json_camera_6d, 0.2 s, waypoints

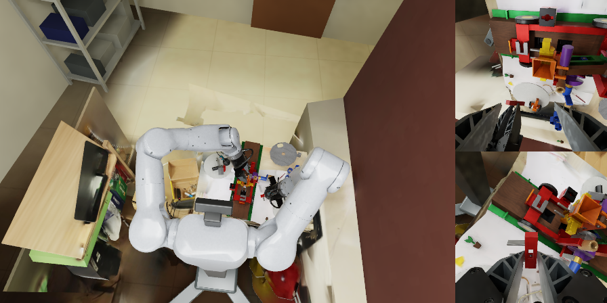R 183 208 1265, -41 29 86, -28 -94 19, 13. L 96 116 1243, 39 71 59, 19 -69 70, 61. Camera 1355, 2 -48 -88
{"right": {"position": [0.183, 0.208, 1.265], "rotation": [-0.867, 0.163, -0.471, -0.278, -0.942, 0.188], "gripper": 0.013}, "left": {"position": [0.096, 0.116, 1.243], "rotation": [-0.901, 0.158, 0.404, 0.191, -0.691, 0.697], "gripper": 0.061}}

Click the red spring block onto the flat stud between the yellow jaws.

{"right": {"position": [0.178, 0.199, 1.262], "rotation": [-0.843, 0.189, -0.504, -0.301, -0.942, 0.150], "gripper": 0.000}, "left": {"position": [0.093, 0.114, 1.244], "rotation": [-0.894, 0.191, 0.405, 0.193, -0.652, 0.733], "gripper": 0.062}}
